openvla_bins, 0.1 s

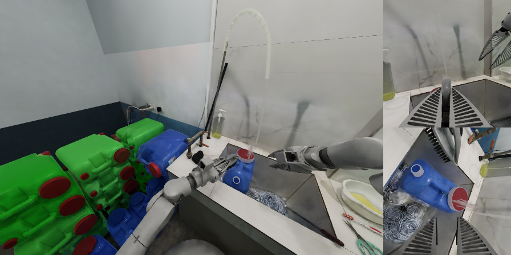R 416 174 553, -1 35 94, 5 -94 35, 39. L 201 184 599, 83 -22 52, 56 48 -68, 12. Base. Camera 637, 0 -87 -50

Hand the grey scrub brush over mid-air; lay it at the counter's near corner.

147 137 121 126 132 136 84 105 133 124 126 114 120 0 128 128 128
